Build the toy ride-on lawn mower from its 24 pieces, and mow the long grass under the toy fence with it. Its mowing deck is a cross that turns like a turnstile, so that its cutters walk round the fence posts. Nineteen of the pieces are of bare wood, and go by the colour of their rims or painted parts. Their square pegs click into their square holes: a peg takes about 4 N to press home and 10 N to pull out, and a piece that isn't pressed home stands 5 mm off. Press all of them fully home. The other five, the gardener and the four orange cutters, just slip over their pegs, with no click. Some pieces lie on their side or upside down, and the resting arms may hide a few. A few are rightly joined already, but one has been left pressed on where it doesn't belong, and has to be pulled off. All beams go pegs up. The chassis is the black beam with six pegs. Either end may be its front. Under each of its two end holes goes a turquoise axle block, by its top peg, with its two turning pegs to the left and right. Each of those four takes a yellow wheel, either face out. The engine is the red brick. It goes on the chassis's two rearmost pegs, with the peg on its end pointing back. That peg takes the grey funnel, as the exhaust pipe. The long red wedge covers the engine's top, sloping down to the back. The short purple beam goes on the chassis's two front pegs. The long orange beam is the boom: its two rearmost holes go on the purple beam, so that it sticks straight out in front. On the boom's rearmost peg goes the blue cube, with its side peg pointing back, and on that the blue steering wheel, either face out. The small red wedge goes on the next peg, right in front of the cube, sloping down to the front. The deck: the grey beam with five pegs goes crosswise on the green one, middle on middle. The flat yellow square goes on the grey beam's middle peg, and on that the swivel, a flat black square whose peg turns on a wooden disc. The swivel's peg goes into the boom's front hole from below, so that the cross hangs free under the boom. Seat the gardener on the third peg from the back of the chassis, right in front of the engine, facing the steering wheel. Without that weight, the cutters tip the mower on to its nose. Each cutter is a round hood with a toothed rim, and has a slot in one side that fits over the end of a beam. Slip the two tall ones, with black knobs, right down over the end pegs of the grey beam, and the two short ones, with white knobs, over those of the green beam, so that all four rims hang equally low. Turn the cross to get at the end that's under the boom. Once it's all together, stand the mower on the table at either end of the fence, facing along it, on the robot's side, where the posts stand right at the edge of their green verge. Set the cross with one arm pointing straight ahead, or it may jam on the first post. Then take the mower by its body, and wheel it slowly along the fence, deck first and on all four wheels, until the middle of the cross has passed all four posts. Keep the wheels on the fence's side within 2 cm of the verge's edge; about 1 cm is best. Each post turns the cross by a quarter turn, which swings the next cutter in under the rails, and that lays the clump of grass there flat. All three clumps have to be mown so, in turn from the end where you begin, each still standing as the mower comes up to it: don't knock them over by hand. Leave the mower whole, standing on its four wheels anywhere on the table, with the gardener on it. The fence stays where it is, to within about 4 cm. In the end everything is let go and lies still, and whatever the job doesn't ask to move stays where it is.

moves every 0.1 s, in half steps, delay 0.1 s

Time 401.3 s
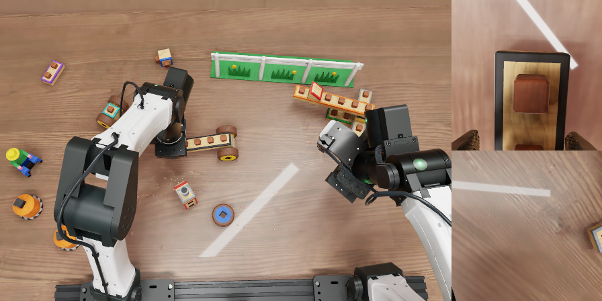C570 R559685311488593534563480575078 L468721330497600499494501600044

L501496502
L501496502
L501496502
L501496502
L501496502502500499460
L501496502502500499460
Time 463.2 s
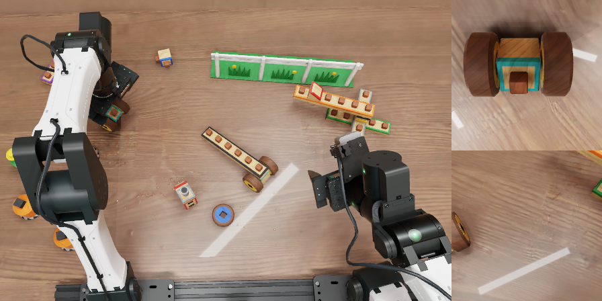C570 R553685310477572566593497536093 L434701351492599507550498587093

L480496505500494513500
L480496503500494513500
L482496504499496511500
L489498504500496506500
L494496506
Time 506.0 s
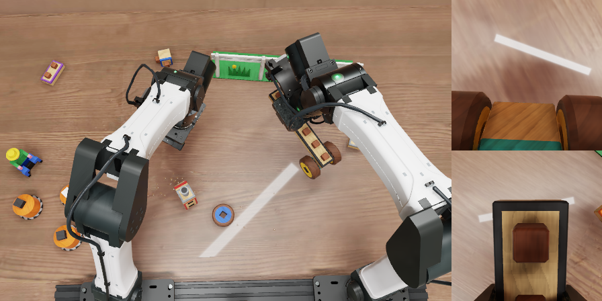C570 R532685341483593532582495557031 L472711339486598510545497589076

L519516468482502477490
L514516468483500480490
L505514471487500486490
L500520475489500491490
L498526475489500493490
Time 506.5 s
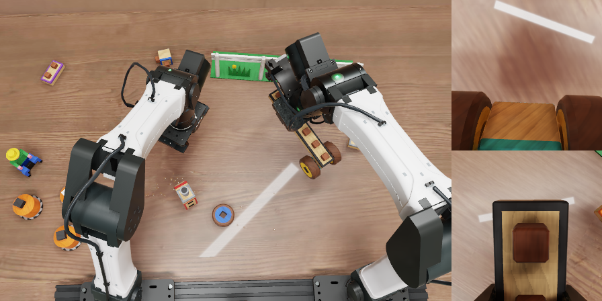C570 R532685341483593532582495557031 L476711337498600505546496589076

L496534476488498496490
L496538476488498496490
L495536479489498498490
L492534475489498499490
L490532476487498500490
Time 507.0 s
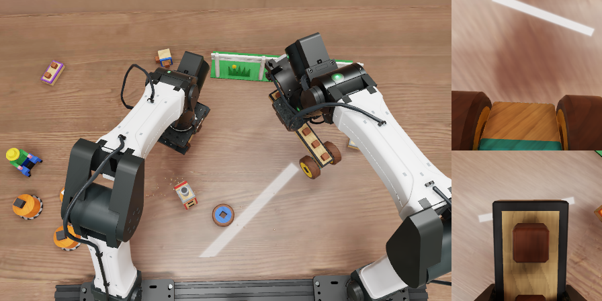C570 R532685341483593532582495557031 L477713336500600505546496589076

L488530479487498500490
L488530479490498501490
L489528480490498501490
L492526482490498501490
L494518489494500500490
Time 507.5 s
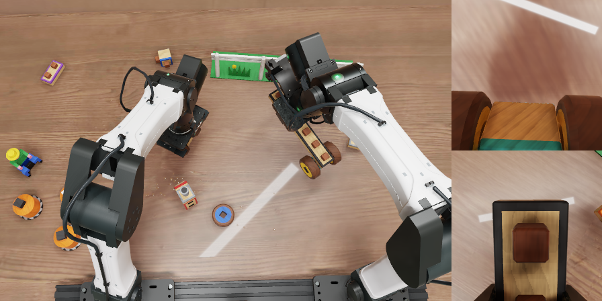C570 R532685341483593532582495557031 L476714334500600502545498589076

L495516491
L497514492
L499510498
L500506500
hold
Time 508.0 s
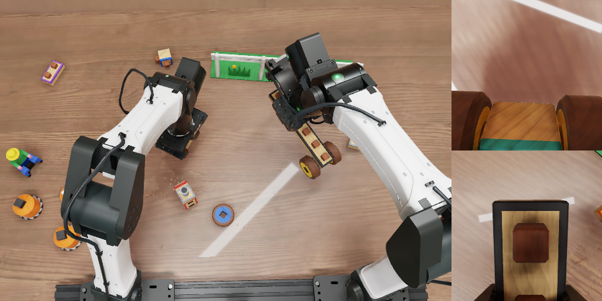C570 R532685341483593532582495557031 L475716333500600500546500589076

hold
hold
R494484502503500501490 L505514490496500501490
R491470503504498501490 L507528478492502503490
R473470501503492501490 L504528482492500503490
R456482494497488499490 L499520492
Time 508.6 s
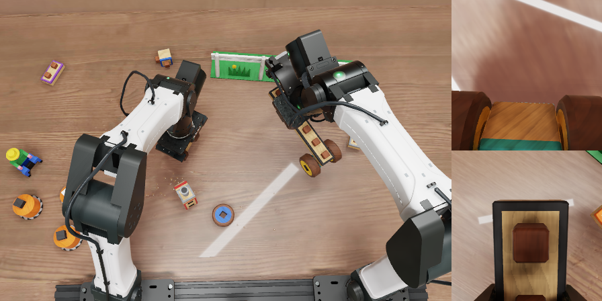C570 R532681342483593533582495557031 L475720331499600497546503589076

R461496492496488499490 L503504508504498501490
R473504490497490499490 L507500515506498500490
R489502493 L508502512506500498519
R491500492 L510502511506500498519
R491500492 L510500509504500499515
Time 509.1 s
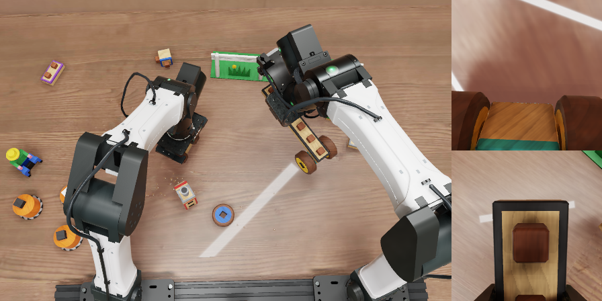C570 R528681342482593532580495560031 L475720333500600500546500589093

R491500492 L506500498
R491500492 L506500498
R494500496 L506500500
R497500497 L504498501
hold
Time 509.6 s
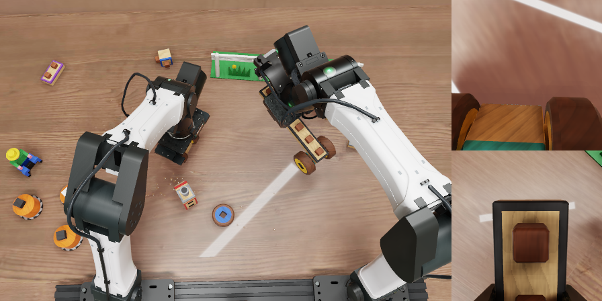C570 R527681341482593531579495561031 L475720333500600499546501589093

L503478509506498498500
L506460517509498497500
L506442517509498497500
L506426517509498497500
L501412510509500497500
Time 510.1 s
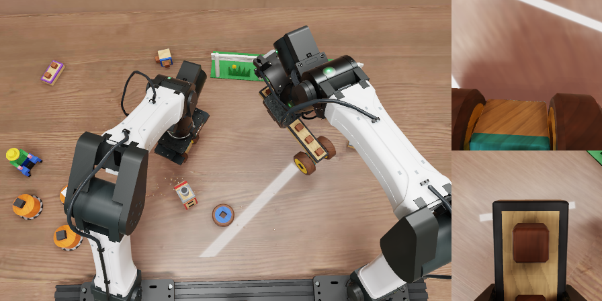C570 R527681341482593531579495561031 L475718332499600497545503589093

L496402501509502497500
R474506492497492499490 L482402489520506495500
R448514484497484499490 L470406481529512492500
R435518482497480499490 L461418467527516493500
R429522484497478499490 L450434458526516495500
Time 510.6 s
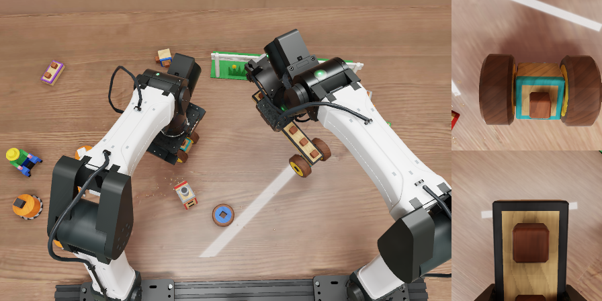C570 R520683338481594528574495567031 L472703328502600505548495588093

R425520490498476501490 L448448452527518497500
R418520490498474501490 L446450447527520499500
R415522487498474501490 L448448446530520500500
R414522483498476501490 L450448445530520502500
R415522480496476501490 L449450443529520505500
